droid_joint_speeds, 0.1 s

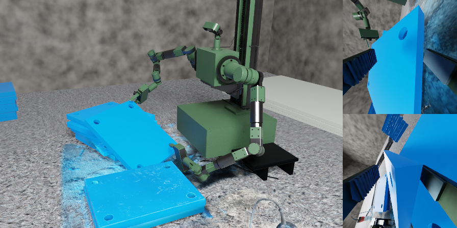R joints -28 33 -4 -126 -13 46 145, 512 -282 306, 84 41 -35, -3 -61 -79, 71. L joints 75 63 -37 -66 38 -55 25, 351 144 94, 11 -99 -9, -20 7 -98, 83. Camera 938 1742 965, -32 -88 -34, -94 34 0

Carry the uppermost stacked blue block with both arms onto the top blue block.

[0.00, 0.05, 0.01, 0.06, 0.01, -0.01, 0.00, 0.19, 0.00, 0.00, 0.00, 0.00, 0.00, 0.00, 0.00, 0.04]
